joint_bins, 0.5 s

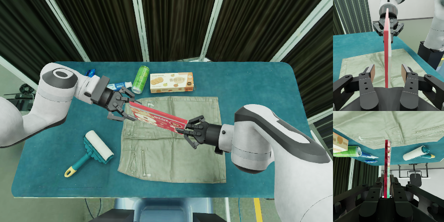R joints -13 -3 16 -152 93 121 -10, 438 -56 197, 26 87 -42, -96 29 0, 9. L joints 35 22 -28 -118 -50 96 93, 492 121 220, -26 -89 -36, -96 28 1, 48. Camera 250 -5 867, 36 1 -93, 4 -100 0

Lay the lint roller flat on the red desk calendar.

105 129 103 126 85 102 123 1 135 81 147 85 138 161 102 180
